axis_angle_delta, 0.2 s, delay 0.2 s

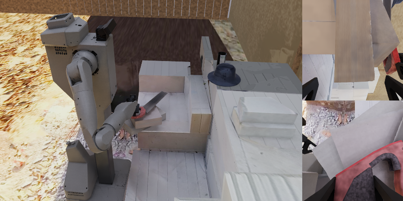R 250 82 393, -8 64 -77, 100 9 -3, 49. L 75 186 223, 99 -16 3, -2 3 100, 90. Camera 580 -1529 1608, -10 82 -56, 99 12 0

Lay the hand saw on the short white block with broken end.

right position: 1.7 2.7 -2.9; rotation: 0.47 -0.48 0.74 3.9; gripper: 0.7
left position: 0.0 0.0 0.0; gripper: 9.0
